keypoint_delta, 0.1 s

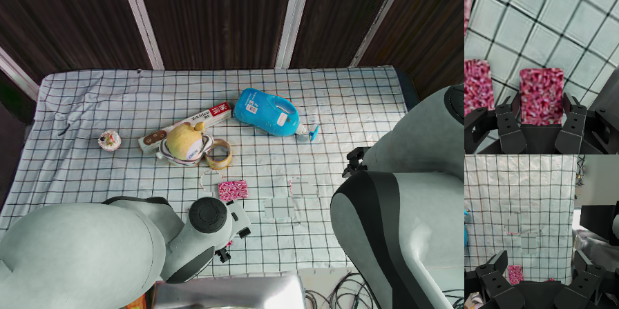R 242 549 158, 2 100 2, 3 2 -100, 85. L -43 841 112, -1 100 -1, 48 -1 -88, 56. Camera 872, 0 91 42, 100 0 0

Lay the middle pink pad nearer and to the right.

L504506500480501539519499468
